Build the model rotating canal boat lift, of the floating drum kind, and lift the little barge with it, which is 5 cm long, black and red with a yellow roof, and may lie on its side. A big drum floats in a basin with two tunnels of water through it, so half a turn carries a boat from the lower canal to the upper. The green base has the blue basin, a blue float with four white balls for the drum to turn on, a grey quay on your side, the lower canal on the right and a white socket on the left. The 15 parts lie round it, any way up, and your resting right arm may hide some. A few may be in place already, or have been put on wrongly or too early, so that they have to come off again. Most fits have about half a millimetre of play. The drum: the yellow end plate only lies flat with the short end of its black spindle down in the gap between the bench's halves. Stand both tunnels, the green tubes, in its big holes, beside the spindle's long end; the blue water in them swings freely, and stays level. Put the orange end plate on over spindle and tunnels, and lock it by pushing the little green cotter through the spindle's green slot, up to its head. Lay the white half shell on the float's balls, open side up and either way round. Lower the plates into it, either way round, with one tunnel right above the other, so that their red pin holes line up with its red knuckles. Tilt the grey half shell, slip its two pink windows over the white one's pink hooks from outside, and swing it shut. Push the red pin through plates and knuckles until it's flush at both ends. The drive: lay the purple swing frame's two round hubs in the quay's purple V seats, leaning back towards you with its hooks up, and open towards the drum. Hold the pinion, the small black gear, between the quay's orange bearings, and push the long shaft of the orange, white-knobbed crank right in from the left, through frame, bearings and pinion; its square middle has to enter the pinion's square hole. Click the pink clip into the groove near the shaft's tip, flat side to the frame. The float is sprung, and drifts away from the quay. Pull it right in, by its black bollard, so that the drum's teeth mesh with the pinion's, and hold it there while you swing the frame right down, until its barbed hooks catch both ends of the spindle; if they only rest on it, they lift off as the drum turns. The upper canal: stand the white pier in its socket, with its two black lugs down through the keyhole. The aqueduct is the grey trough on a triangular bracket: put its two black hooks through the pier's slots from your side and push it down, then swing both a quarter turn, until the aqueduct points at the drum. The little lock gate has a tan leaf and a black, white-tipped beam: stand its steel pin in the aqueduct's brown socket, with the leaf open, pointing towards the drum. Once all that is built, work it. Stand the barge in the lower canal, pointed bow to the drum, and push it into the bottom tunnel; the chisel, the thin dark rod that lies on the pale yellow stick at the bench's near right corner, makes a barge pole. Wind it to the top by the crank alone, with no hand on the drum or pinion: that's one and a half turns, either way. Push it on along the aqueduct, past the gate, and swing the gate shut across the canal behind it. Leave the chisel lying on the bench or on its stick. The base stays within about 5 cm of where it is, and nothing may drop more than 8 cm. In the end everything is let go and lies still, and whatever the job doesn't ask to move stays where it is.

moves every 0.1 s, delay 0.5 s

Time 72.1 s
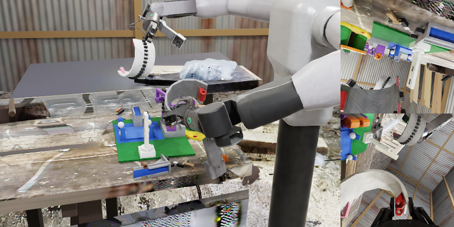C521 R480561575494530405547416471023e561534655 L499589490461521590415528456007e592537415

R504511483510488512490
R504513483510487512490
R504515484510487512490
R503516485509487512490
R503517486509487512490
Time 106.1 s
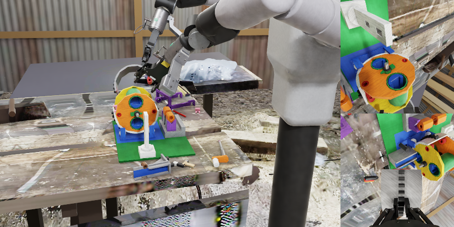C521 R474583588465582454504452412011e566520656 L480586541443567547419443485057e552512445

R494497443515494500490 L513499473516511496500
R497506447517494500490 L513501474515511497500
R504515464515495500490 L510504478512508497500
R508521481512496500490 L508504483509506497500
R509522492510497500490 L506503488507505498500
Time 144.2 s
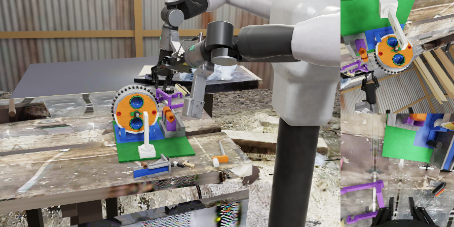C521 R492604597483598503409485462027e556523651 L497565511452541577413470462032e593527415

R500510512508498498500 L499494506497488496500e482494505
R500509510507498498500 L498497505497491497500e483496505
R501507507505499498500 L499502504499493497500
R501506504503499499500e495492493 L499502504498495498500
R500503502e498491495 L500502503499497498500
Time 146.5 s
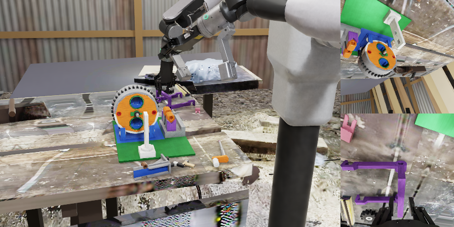C521 R494615613489596525411502454027e553517646 L495557512430557543437480425023e585521418

R500503502500501500477
R500501502500501500485
R500501501500500500489
R500501501500500500489
R500501501500500500489
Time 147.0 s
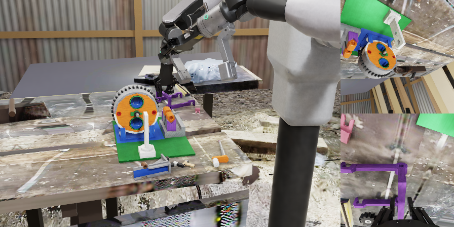C521 R494618613489596525411502454019e553518646 L495557512430557543437480425023e585521418

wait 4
R500488501
R500475501
R499474498494505497490
R498480495488510495490
R497483495486513494490
R498484493486513494490
R498485490486513494490
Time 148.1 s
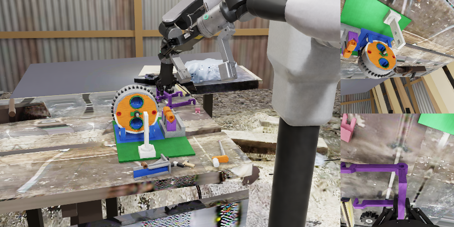C521 R494616614489596525411502454012e554518647 L495557512430557543437480425023e585521418

R499486489486513493490
R498487486486513493490e499497499
R498487484485513493490e499496498
R497487484486512494490
R498487482487512494490
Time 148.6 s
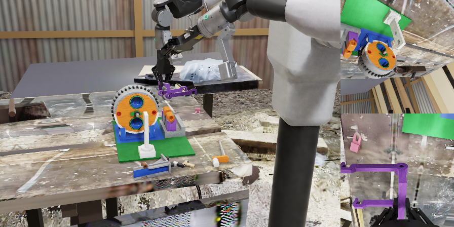C521 R494607611502600505405504470012e557517649 L495557512430557543437480425023e585521418

R500489479486512493490
R500489477486512493490
R499490476486513493490
R499490474485513493490e499502500
R499492473485512493490e499502500
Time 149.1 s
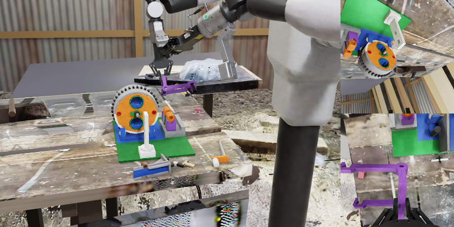C521 R494601602513596477401511490012e557518649 L495557512430557543437480425023e585521418

R499492474487512493490
R500492471487512493490
R501492469486512493490
R502493468485511492490
R502494468485511492490
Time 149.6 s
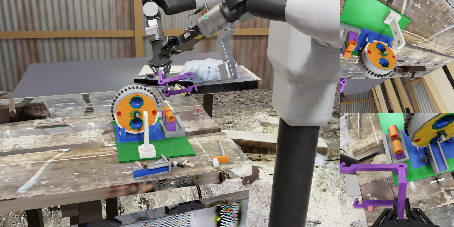C521 R494596590516586451403522506012e556521650 L495557512430557543437480425023e585521418

R501494468486512492490
R502494467486512493490
R503494466485511493490
R503495466485511492490
R503496466486511492490
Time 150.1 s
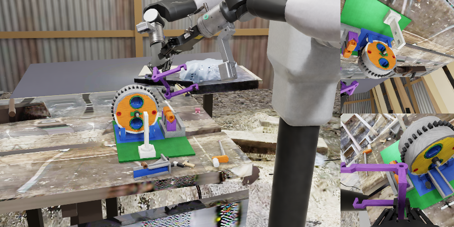C521 R493591574511567426410538521012e557525652 L495557512430557543437480425023e585521418

R503495466486511493490e503521503
R503495466485511493490e502522502
R504495466484511492490
R504497466485511492490
R504496465485510493490
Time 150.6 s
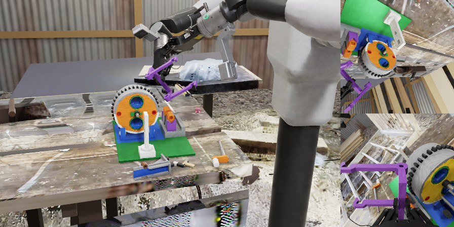C521 R492588557499544410422556528012e558532653 L495557512430557543437480425023e585521418

R505496466485510492490
R505497468486510492490
R505498479492505495490
R505498481492504496490e498516495
R500495481491507496490e497519494
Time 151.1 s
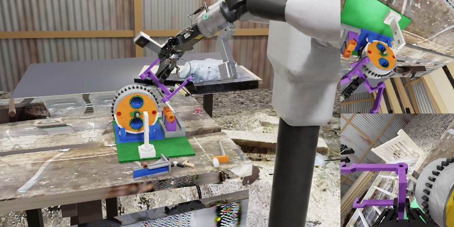C521 R491585541482520404436572527012e559540653 L495557512430557543437480425023e585521418

R504497480491506495490
R504497486494503497490
R503497489495503498490
R501496490494504498490
R503497489495503497490
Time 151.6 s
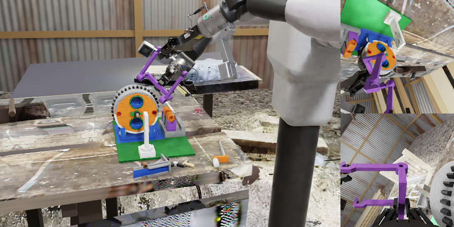C521 R491584529468504405447582522012e556547651 L495557512430557543437480425023e585521418

R503497490496502498490
R502496491495502498490
R502497491495502498490e501514495
R502496491496502498490e502515496
R502497494497502499490
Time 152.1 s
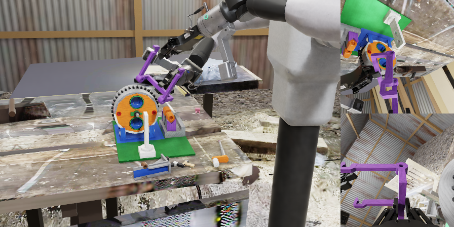C521 R491583524460497408453586518012e555553648 L495557512430557543437480425023e585521418

R502497496
R502498498
R501497498
R501497499
R501497499
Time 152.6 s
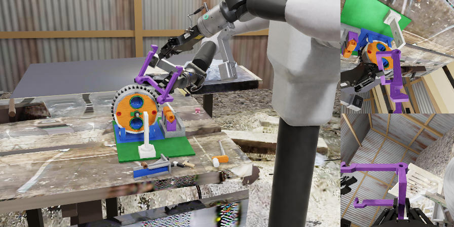C521 R491583520455493411456589515012e554558646 L495557512430557543437480425023e585521418

R501497498
R501497498
R501497499
R501497499
R501497499
R501497499
R501497499
R500497499
R500498499
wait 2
L496504503
L492507505
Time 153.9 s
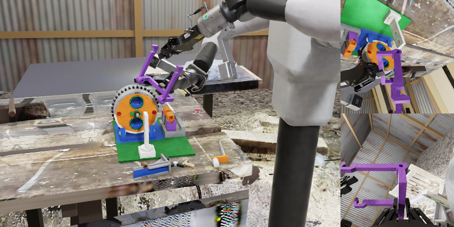C521 R492582520455492411456589514012e555559646 L495557512430557543437480425023e585521418

L489510506
L490510505
L490510505
L490510505
L489511506500501499500
L490510505
L491510504
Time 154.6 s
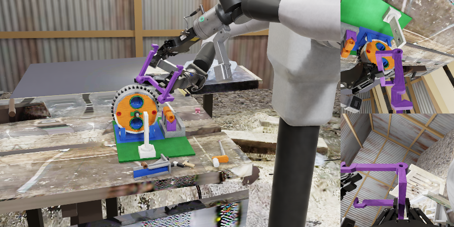C521 R492582520455491411456589514012e554559646 L492559515430556543437479425023e582520420

L492509505
L493509504
L493507503
L494507503
L494506503
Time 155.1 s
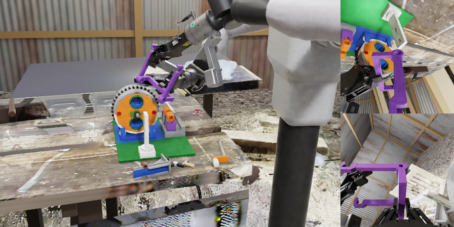C521 R492582520455491411456589514012e554559646 L487562517430557544436479426023e577520422

L496505501
L496505501
L496505501
L496505502
L496505501
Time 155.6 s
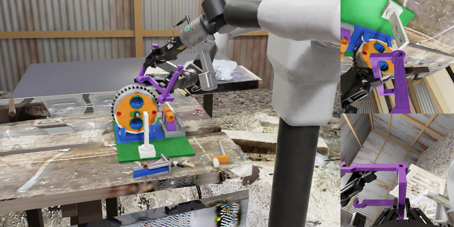C521 R492582520455491411456589514012e554559646 L484565520431557544436480426023e573520424

L496505501e496506501
L496505501e496506501
L496504502
L496504502
L496503502
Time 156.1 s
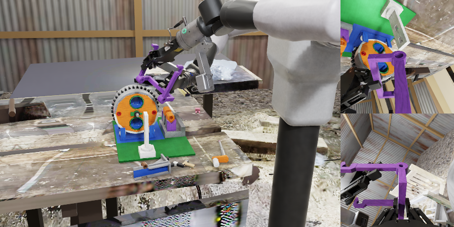C521 R492582520455491411456589514012e554559646 L482567521431557544436480426023e571520425

L496504501
L496504501
L497504501
L498503501500500500491
L497503500500500500491
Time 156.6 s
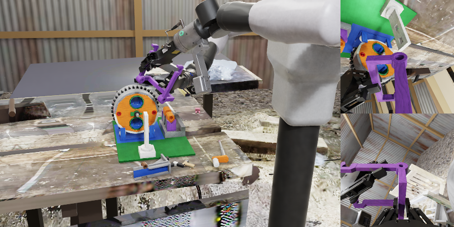C521 R492582520455491411456589514012e554559646 L481568522431557544436480426023e569521426

L498503499500499500480
L500503500501500499485
L501502500500500499487
L501502500500500500487
L501502500500500500487
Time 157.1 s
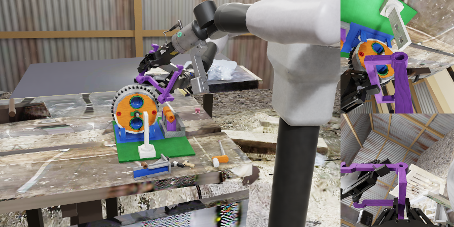C521 R492582520455491411456589514012e554559646 L479569522430557544436479426018e568521427

L500502500
L500503500
L500503500
L501502500
L501502500
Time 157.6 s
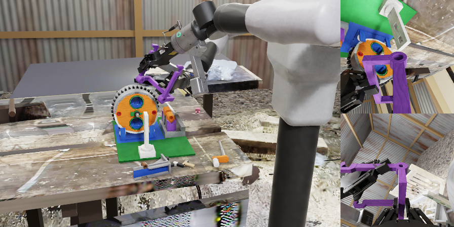C521 R492582520455491411456589514012e554559646 L479569522430557544437479425014e568521427

L500502500
L500502500
L501503500
L501503500
L500502500
L500502500
L501503500
L501503500
R500500500500500500514 L501502500
R500500500500500500508 L501502500
R500500500500500500505 L500503500
L500502500
L500502500
hold
R510502520
R520504540
R522512548506495501500 L499502498
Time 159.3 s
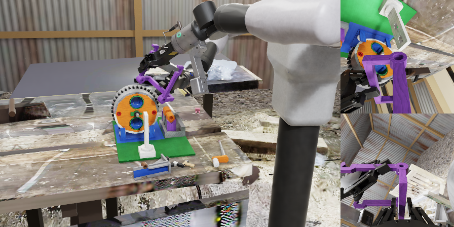C521 R492582520455491411456589513019e555558646 L479569523430557544436479426014e567521427

R519517545512491502500 L500501498
R513521546513491504500e530484521
R512525547512491504500e527488517
R511532547512492502500 L509505520495506500490
R511533546511492502500 L518510540489512500490
R511533545511492503500 L524512553487516500490
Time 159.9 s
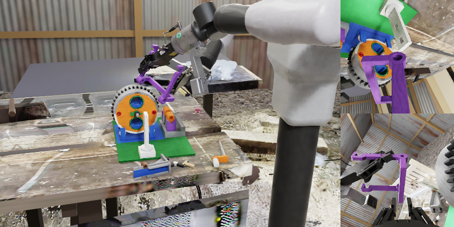C521 R499583531459493409455588514019e563554654 L479570523430557544436480426014e567521427

R510535545511493503500 L525511554488515501490
R508529537509495502500 L524515554488515501490e467497537
R506523529507496501500 L524518554487515501490e467500541
R506518523505496501500 L522526549488515500490
R505517521505497501500 L520531545488516500490
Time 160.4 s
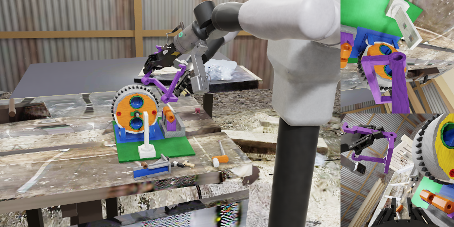C521 R508597554479512403444580523019e575547661 L484573532435561545429473435014e561519432

R505516521505497501500 L514532528489513500490
R506515521505496501500 L508529516491510500490
R505514519505497500500 L504526508493507500490
R504512516504498500500 L504524508494506500490
R503509513503498500500 L504520505496504499490
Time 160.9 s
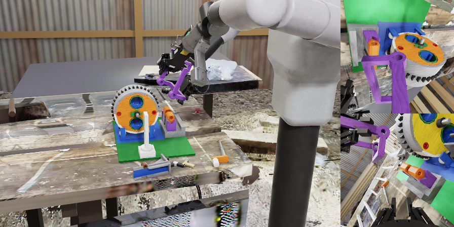C521 R512609569488524404438574526019e577546663 L495582557446570546416460463014e547517450

R502507511503499501500 L502517503
R501505507e504503501 L500514501
R501504505e504504501 L501512501e498511500
R502503503 L501508501e498509499
R502503503 L501505501
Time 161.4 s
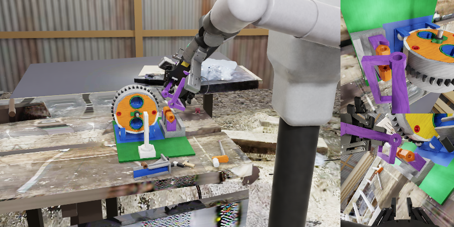C521 R515616577494531405435571528019e578545663 L498595564453576544412456482014e541518462

R501502502
hold
hold
hold
hold
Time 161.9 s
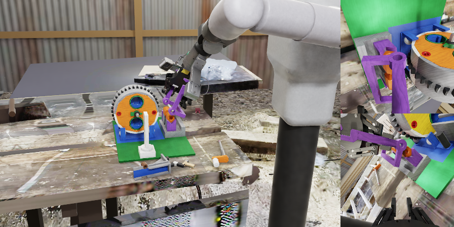C521 R516617579494533406434570529019e579546663 L499601564454577543412456483014e540521463

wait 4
L500502500
L500505500501500501490
L501506500
L502507499
L501505500500501501490
L501506500
L502507500
L502507500
L502505500
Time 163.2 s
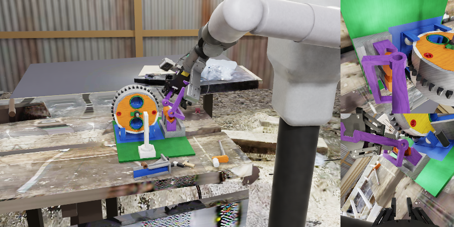C521 R516618580494533406435570529019e579546663 L498603564453576544412455482014e539523463

L501505500499500501490
L501505500
L502506500
L502506500
L502506500500500501490
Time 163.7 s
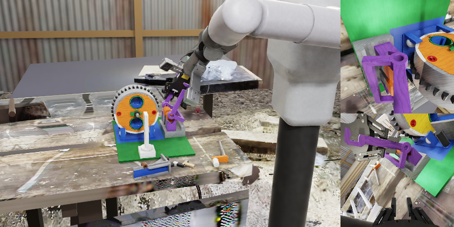C521 R516618580494533406435570529019e579546663 L498605564452576545413455483014e539524463

L501504500
L502502500
L502501500
L502501500
L502501500
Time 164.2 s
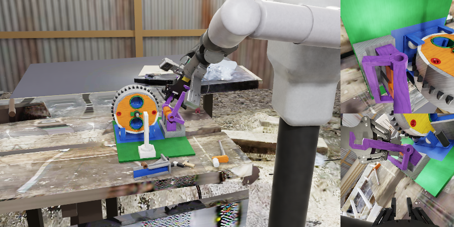C521 R516618580494533406435570529019e579546663 L498607564451575544413453483014e539525464

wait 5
L501497500501500499490
L501494500502501499490
L499494499
L498496499
L498497499
L498497500
L498498500
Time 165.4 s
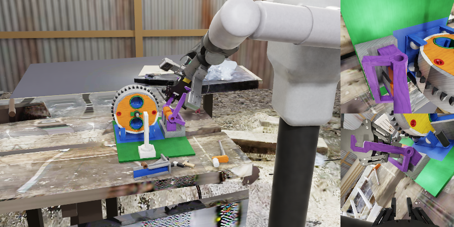C521 R516618580494533406435570529019e579546663 L499608565451575545413454483014e539525463

L498498500
L498498500
L498498500
L498498500
L498498499
L499499499
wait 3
L500501500
L500503500
L500505500
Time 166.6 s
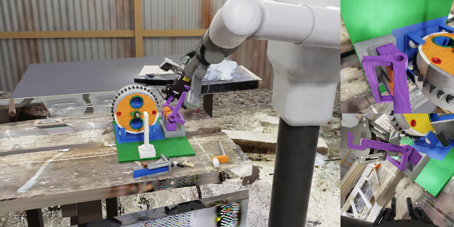C521 R516618580494533406435570529019e579546663 L499606564452574546413454483014e539525462

L500505500
L500504500
L500502500
L501502501
L501502501
L501502500
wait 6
L500501500500500500514
L500500500500500500507
hold
hold
hold
hold
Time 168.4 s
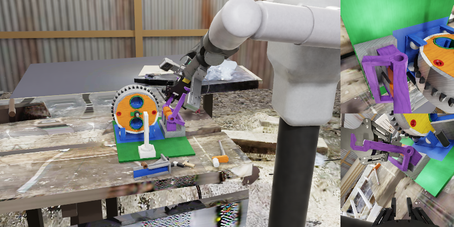C521 R516618580494533406435570529019e580546663 L499608564452574546413454483014e539525462

R498500510504502506509 L505491496
R497500519507505513509 L511483490
R497499525508507516512 L513477487
R500499526507507516508 L513477487
R500499527507508515511 L511464487500501498508
R501500529507509515508 L510451486500502495508
R502500531507509515511 L507443481501502496511
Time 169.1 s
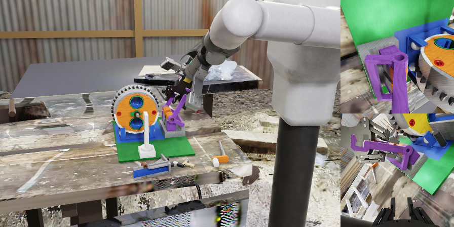C521 R515618582490536407431565533023e582545664 L501606563452575546413454483021e540524461

R503501533507509514508 L509446476501501496507
R502500535506509514511 L512452468500501495509
R502500537506510514508 L513456463500502495506
R502501541506511514511 L514464457500502495509
R503500543505511514507 L515470454500501495506
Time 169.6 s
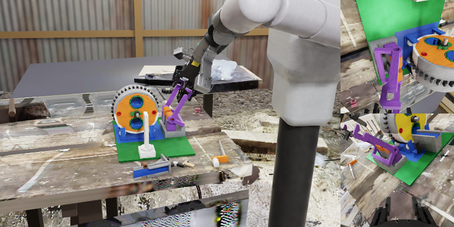C521 R514617596465542416422537550040e595537667 L508590556458578547410460485028e547515451

R502501549505513512511 L517481450500501494509
R502502553504514511508 L517488448500501493506
R501503556504516508510e498493499 L518500448501501493509
R500504558503518505506e497494499 L517507449501501494506
R501505544502514500500 L519519452500501493509
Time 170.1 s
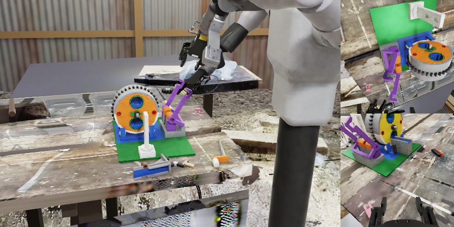C521 R514616615441537428426509566055e603531667 L516570539469582548405470490041e564507435

R500505532502511497500 L517524455500501493507
R497502525501509497500 L517533460501501492510
R497501522500509497500 L515538463501501492506
R494504522501511494500 L515545469501502492500
R490505524501514491500 L513548473501501492500
